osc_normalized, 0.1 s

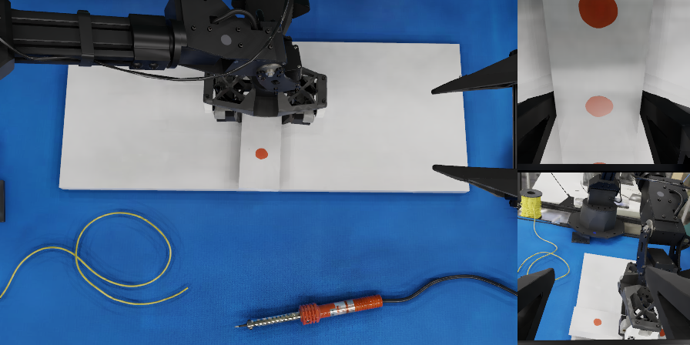R -7 -182 284, -2 100 -2, 98 2 18, 65. L 80 -10 43, 0 2 -100, -1 -100 -2, 54. Camera -150 4 771, 20 -2 -98, 2 -100 2

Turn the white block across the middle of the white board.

[0.000, 0.000, 0.000, 0.000, 0.000, 0.000, -1.00, -0.001, 0.000, -0.019, 0.000, 0.000, 0.000, 0.61]
